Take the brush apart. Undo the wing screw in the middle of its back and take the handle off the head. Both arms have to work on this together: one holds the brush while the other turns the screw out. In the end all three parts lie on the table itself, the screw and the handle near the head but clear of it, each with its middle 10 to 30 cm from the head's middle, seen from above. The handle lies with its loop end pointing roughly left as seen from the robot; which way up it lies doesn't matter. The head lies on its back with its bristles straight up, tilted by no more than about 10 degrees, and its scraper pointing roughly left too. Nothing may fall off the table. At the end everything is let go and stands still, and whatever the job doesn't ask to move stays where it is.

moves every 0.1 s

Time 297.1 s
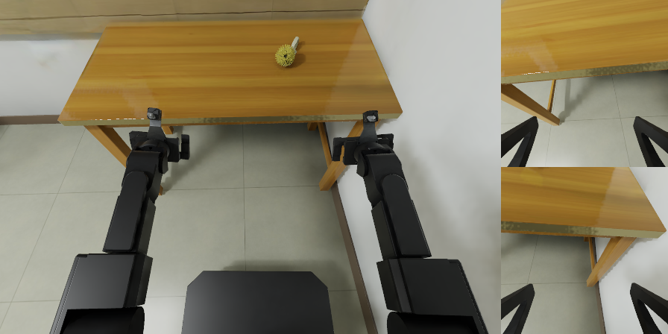C561 R575629347509555583599485498099e580605230 L440628349492554584599513501099e433604231

R499497499499504502500 L504490497501508498500
R497494499498507504500 L506479493502515497500
R493490500499508507500 L498470491503516499500
R494487502500508506500 L500469490503517498500
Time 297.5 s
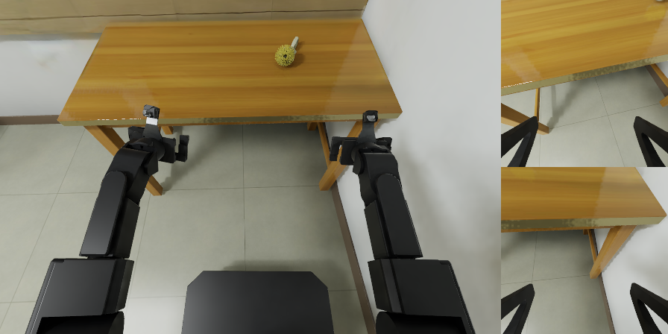C561 R574630345513560579599492490099e575606230 L445622346514553584598507480099e425602229

R497485504500508505500 L503469491503517498500
R496484505500508506500 L502471491503517498500
R496481506501509506500 L500471491503517498500
R497482505500509505500 L500471492503516498500
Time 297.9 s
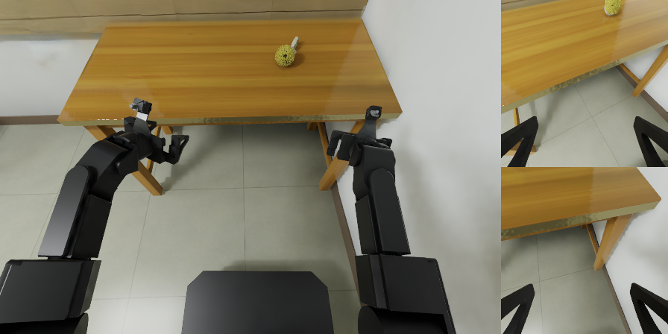C561 R572628344518565574597500477099e568607231 L449613342539550578589502454099e414596229

R496484505500508505500 L500469494504516498500
R497483505501508505500 L502467495504517498500
R497484505500509505500e494499512 L502469495504517498500
R496484505500509506500e497498514 L502472495503517498500
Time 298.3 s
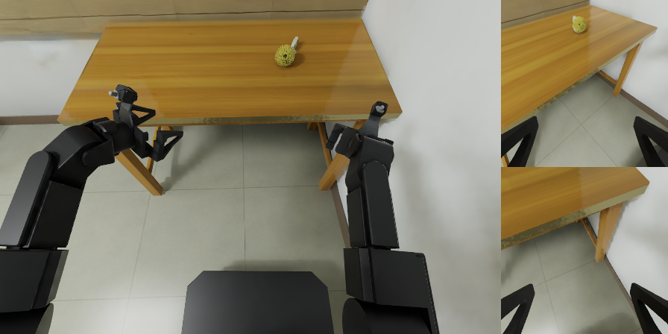C561 R572625343522570568593507463099e563607234 L452601338560543567574501433099e404590232

R494483507501506504500 L504477494502516498500
R496484506501505503500 L501482496501512499500
R494487505501504503500 L500486497500510499500
R497489505502502502500e506498509 L499493499500506500500
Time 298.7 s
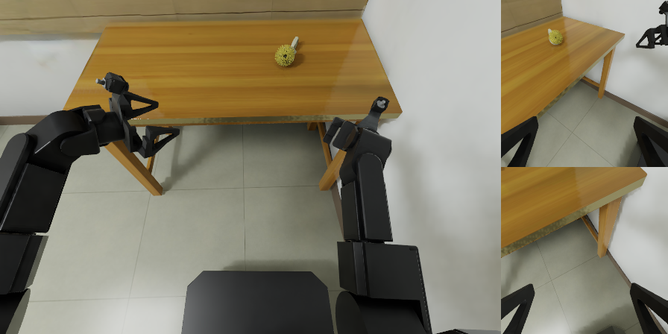C561 R570623343523572565589512456099e561607237 L454594335573540556561500421099e398584237

R499490506e513498508 L497494501500504500500
R501491506502499497500 L500493498500505499500
R503491505 L499491499501505500500
R500492505 L499491500501505500500
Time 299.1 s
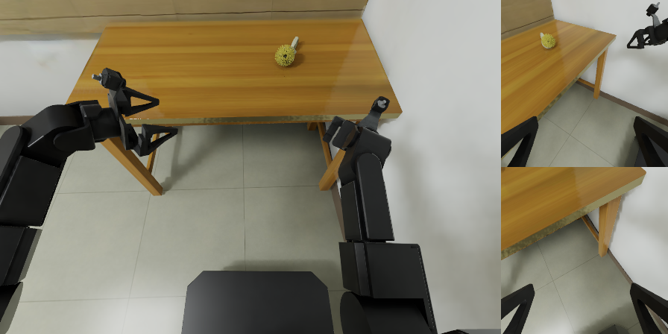C561 R569623343523572566589512456099e563607237 L455591334577539550555500416099e396582239

R501492506e513498506 L499492500500504499500
R502493504e515497506 L499492500500504499500
R503495503 L499493499501504500500
L497495501
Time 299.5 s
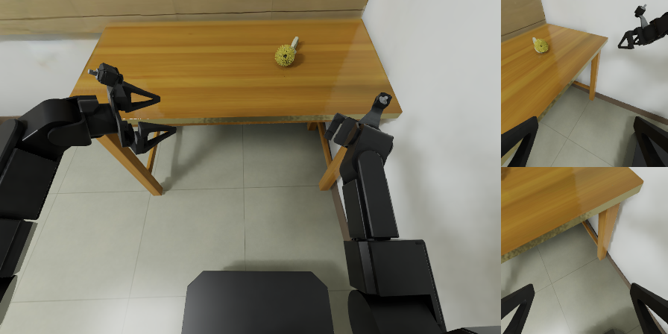C561 R570621344524571567589511456099e566606239 L455589334580538546550500413099e394580241

L497497501
L497499501
L498498501
R498500500 L497498501
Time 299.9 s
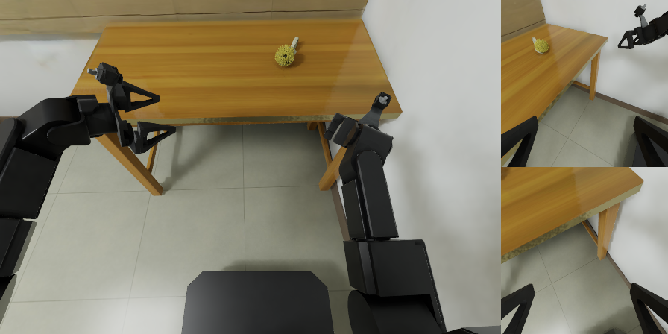C561 R570621344524571567589511456099e566606239 L455589334580538546549500413099e394580242

L498498501
L498499501
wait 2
B505502500
B509504500
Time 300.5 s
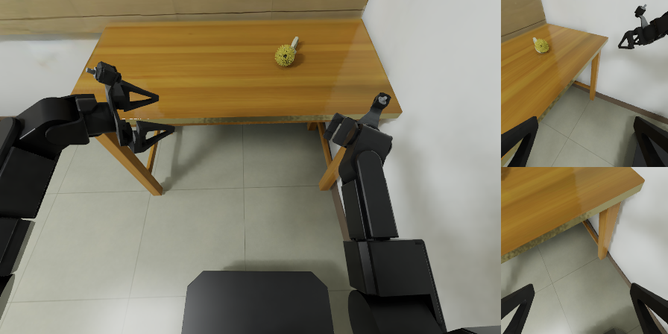C561 R570621344524571567589511456099e566606239 L455588334580538546550500413099e394580242

B514505500
B517507500
B519508500
B519508500
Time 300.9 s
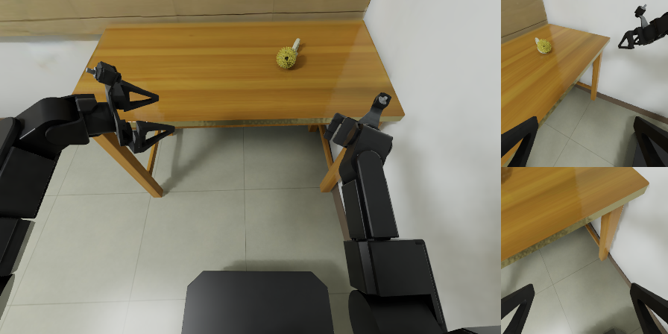C561 R569622346524571567589511456099e565607240 L454589336581538546549500413099e393581244

B519508500
B519508500
B519508500
B519508500
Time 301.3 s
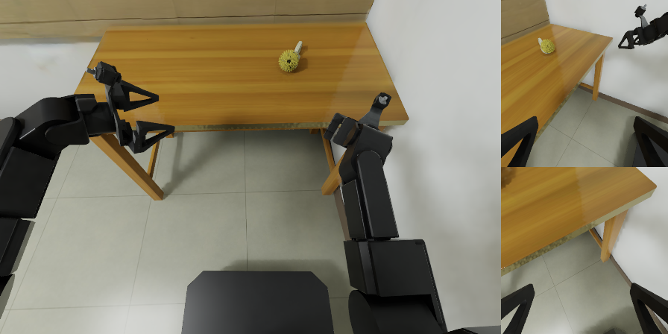C562 R569620346525571566589511455099e564605241 L453587337581538545549500413099e391579246

B519508500
B519508500
B519508500
B519508500
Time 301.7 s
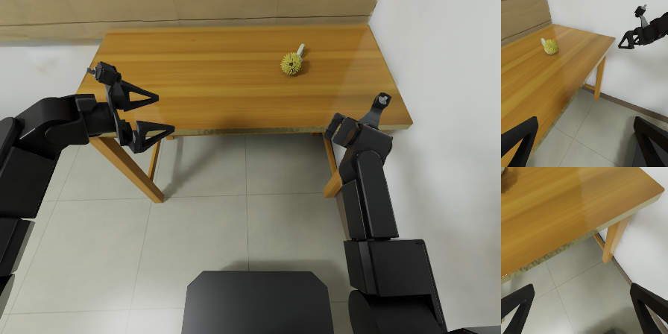C560 R568622347524571566589511455099e564607242 L453589338581538545549500413099e391581246

B519508500
B519508500
B519508500
B519508500
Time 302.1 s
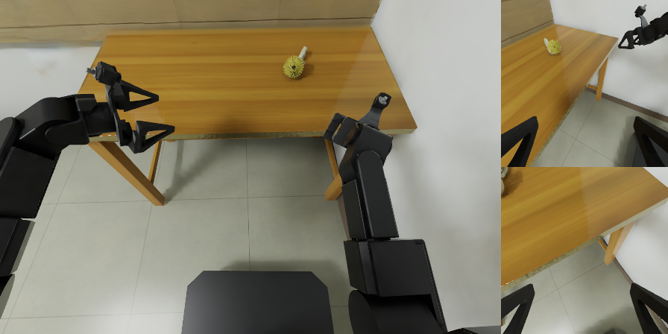C561 R573622347524571567589511456099e569607241 L457589336580538546550500413099e397581244

B519508500
B519508500
B519508500
B519508500
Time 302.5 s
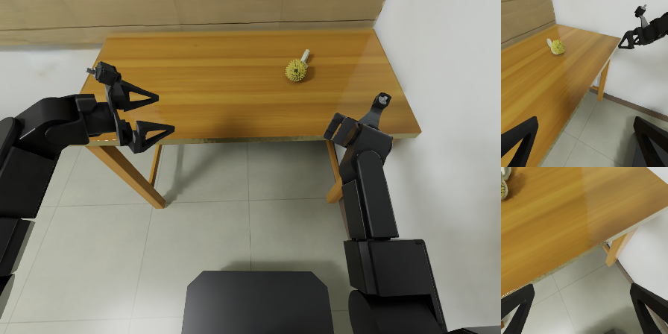C561 R570623344524571567589511457099e567608239 L455590333580538546550500413099e394582241

B519508500
B519508500
B519508500
B519508500
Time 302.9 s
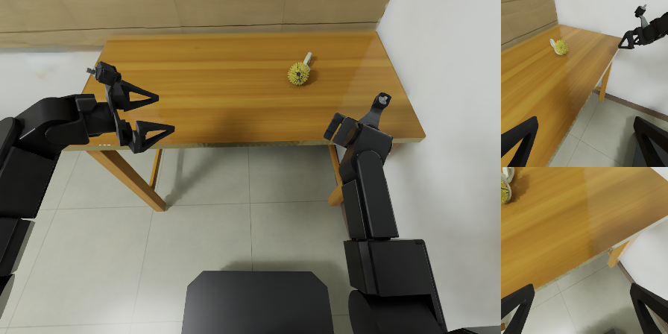C560 R568623349524571567589511456099e564609243 L453591338580538546550500413099e392582246

B519508500
B519508500
B519508500
B519508500
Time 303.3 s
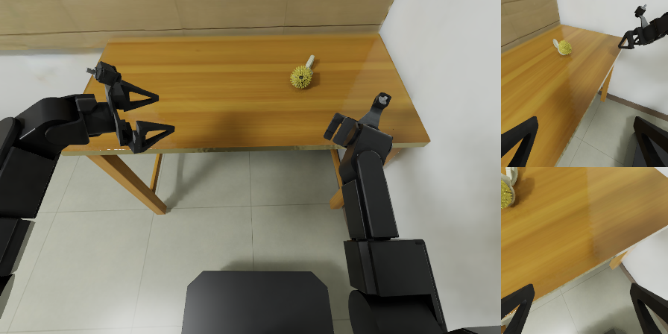C561 R566623346524571567589511456099e562608241 L451590337581538546549500413099e390582245

B519508500
B519508500
B519508500
B519508500
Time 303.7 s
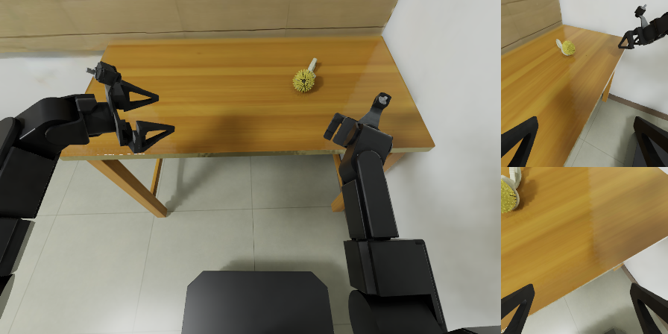C560 R570622349525571566589511455099e566607243 L455590339581538545549500413099e393581248

B519508500
B519508500
B519508500
B519508500
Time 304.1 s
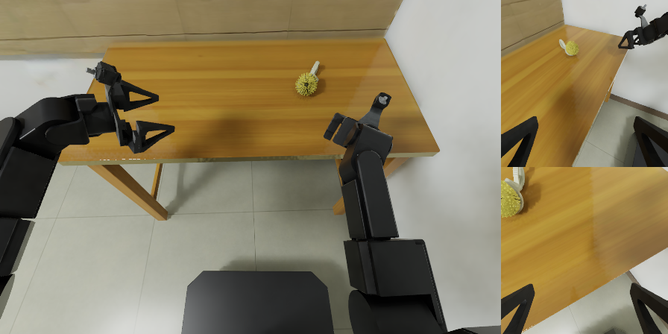C561 R573626345523571567590511457099e570611239 L458594333580538547551500414099e398585240

B519508500
B519508500
B519508500
B519508500
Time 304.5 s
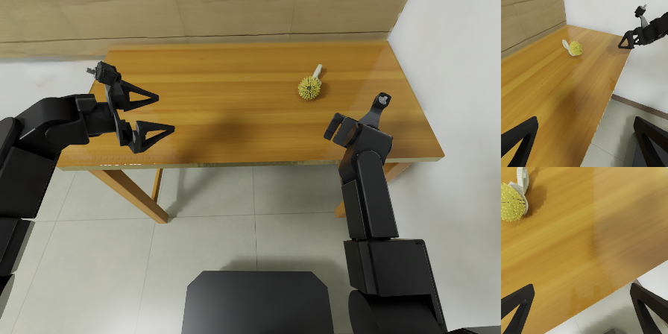C560 R568623348524571567589511456099e564609242 L453591338581538546549500413099e392582246

B519508500
B519508500
B519508500
B519508500
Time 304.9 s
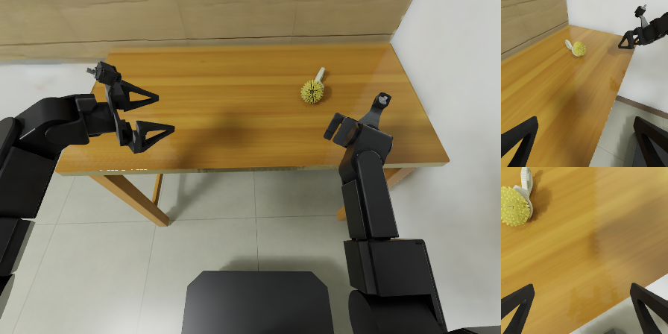C560 R568621348523571567590511458099e566606242 L453589335580538547551500414099e393580242

B519508500
B519508500
B519508500
B519508500
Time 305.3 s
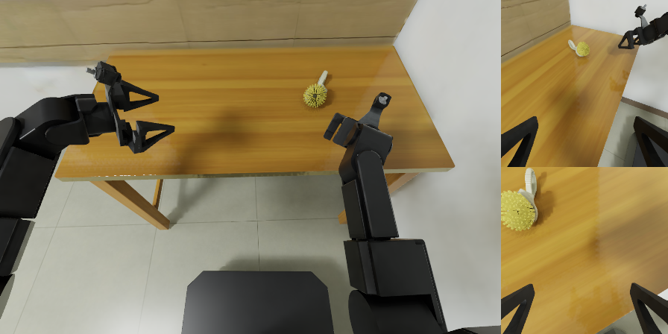C560 R567626346525571566589511455099e562611240 L451594336581538545549500413099e390585245

B519508500
B519508500
B519508500
B519508500
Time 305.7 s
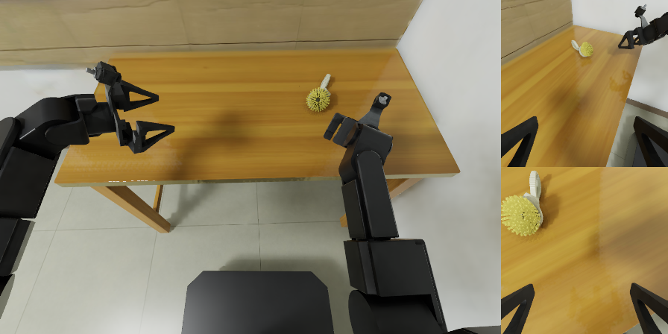C561 R570620343524571567589511456099e566605238 L455587333581538546549500413099e394578241

B519508500
B519508500
B519508500
B519508500
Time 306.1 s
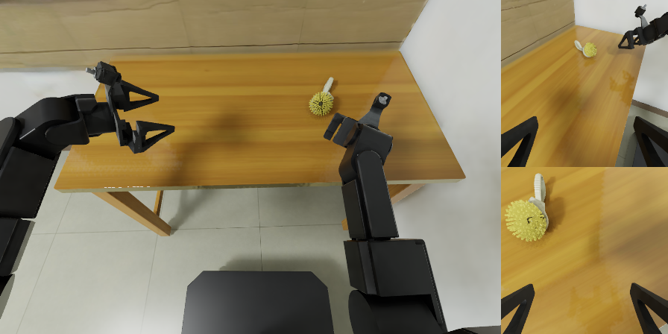C561 R564623343524571567589511456099e560608238 L449591333581538546549500413099e387582241

B519508500
B519508500
B519508500
B519508500
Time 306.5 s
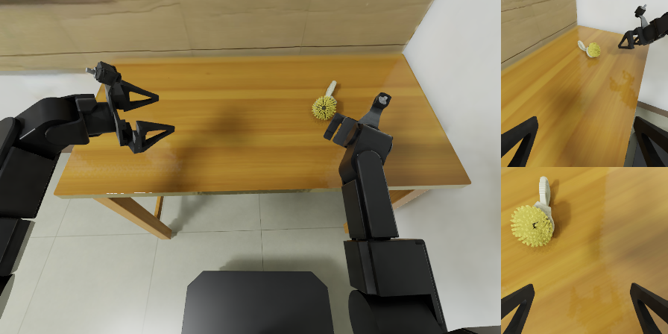C560 R568623347524571567589511456099e564608242 L453590337580538546550500413099e392582245

B519508500
B519508500
B519508500
B519508500
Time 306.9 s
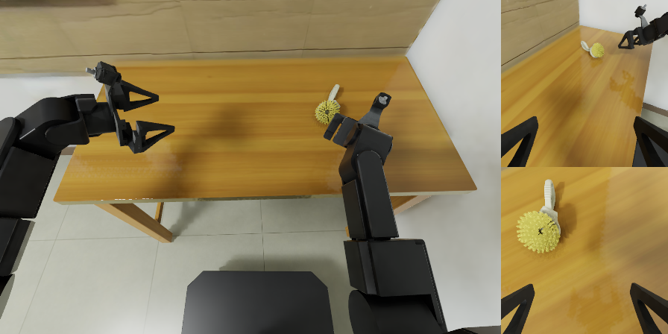C560 R572623346523571567590511457099e569608241 L457590335580538547550500414099e397582242

B519508500
B519508500
B519508500
B519508500
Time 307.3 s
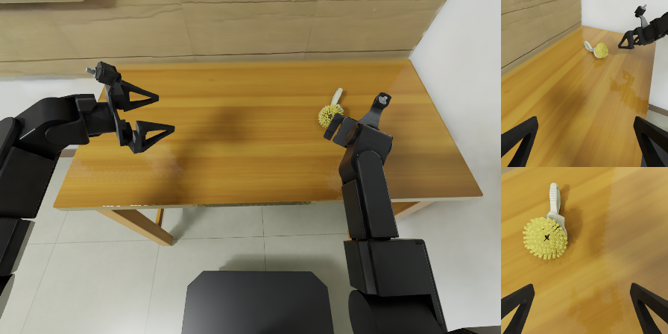C560 R572622348524571566589511455099e567608242 L456590339581538545549500413099e395581247

B519508500
B519508500
B519508500
B519508500
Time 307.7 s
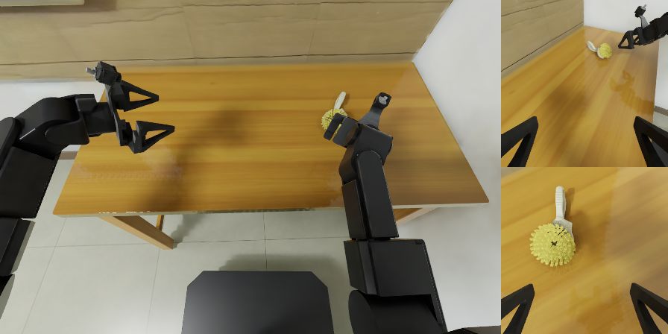C561 R573624341524571567589511456099e569610236 L457592331581538546549500413099e396583239

B519508500
B519508500
B519508500
B519508500
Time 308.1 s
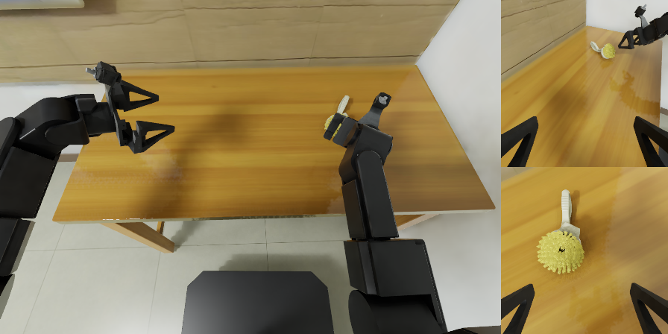C560 R569621346524571567589511456099e565607240 L453589335580538546549500413099e392580243

B519508500
B519508500
B519508500
B519508500
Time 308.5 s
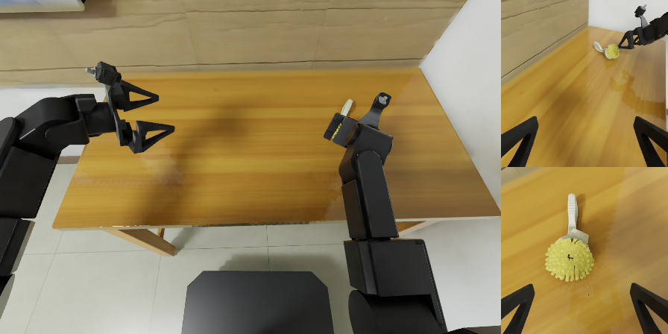C560 R569623346524571567589511456099e565608241 L454590337581538546549500413099e392582245

B519509500
B514507500
B510505500
B505503500
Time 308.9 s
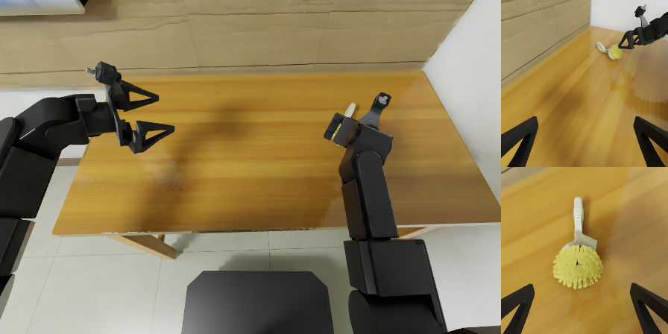C560 R570623342524571566589511455099e566608236 L455590333581538545549500413099e393582241

hold
hold
hold
R499507505499499500500
R498515510499498501500
